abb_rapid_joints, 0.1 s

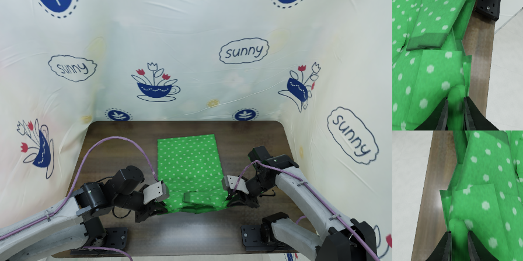R joints 17 62 40 -72 -46 -73, 92 -157 146, -25 68 -69, 96 8 -28, 13. L joints -55 48 32 -34 29 4, 72 70 158, -7 -74 -67, -92 -21 33, 12. Camera -97 -17 880, 55 -3 -83, -2 -100 3
T_ROB_R: MoveAbsJ [16.5,62.3,39.5,-71.6,-46.1,-73.2], vmax, fine, tool0;
T_ROB_R: g_MoveTo 12.6;
T_ROB_L: MoveAbsJ [-54.7,48.0,31.9,-34.0,28.8,3.8], vmax, fine, tool0;
T_ROB_L: g_MoveTo 12.3;

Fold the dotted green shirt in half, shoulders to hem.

T_ROB_R: MoveAbsJ [25.5,55.3,51.1,-85.7,-49.0,-53.2], vmax, fine, tool0;
T_ROB_R: g_MoveTo 0.0;
T_ROB_L: MoveAbsJ [-50.5,47.1,45.5,-57.6,40.7,10.9], vmax, fine, tool0;
T_ROB_L: g_MoveTo 0.0;
